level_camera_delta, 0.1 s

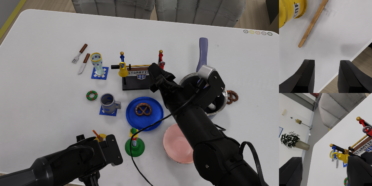R 52 405 275, -36 24 90, 55 84 -1, 50. L -156 632 114, -25 97 9, 33 17 -93, 26. Camera 698, 0 87 50, 100 0 0

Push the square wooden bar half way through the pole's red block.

R500500500500500500499 L491508492493475497501
